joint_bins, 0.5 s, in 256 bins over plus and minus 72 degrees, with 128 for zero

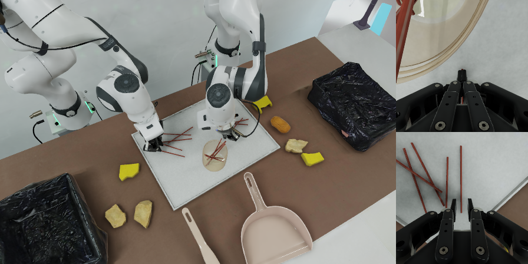R joints 18 -7 15 -147 6 151 -18, 401 -138 44, 12 12 -99, 73 -68 0, 22. L joints -33 16 -6 -115 11 120 26, 464 122 18, -9 23 -97, -93 -37 0, 2. Camera 906 -237 961, -46 24 -85, 46 89 0

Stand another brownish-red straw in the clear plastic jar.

128 128 128 128 128 128 128 65 138 101 127 106 95 151 160 0
